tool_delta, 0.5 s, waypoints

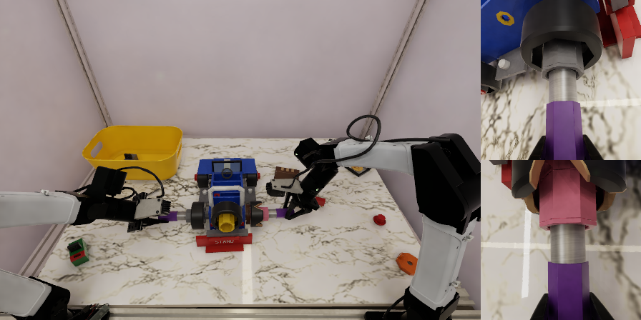R 148 585 444, -50 85 -16, -4 16 99, 29. L -221 586 427, 70 64 32, 3 42 -91, 29. Camera 647, 1 65 76, 100 -1 0

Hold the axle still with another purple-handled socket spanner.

R516501509501500500471 L514500514500499499471
